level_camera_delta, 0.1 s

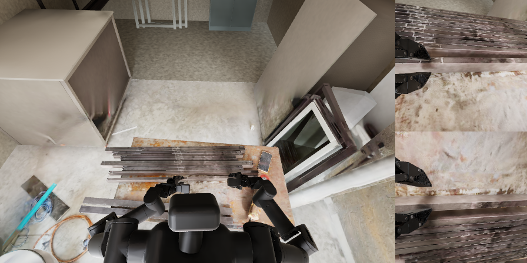R 241 1197 536, -35 84 41, -1 -44 90, 43. L -83 1187 521, 34 76 56, 1 59 -81, 25. Camera 1231, 1 79 62, 100 -2 0

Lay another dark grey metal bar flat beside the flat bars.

R501501503487500500483 L500500496498500500515
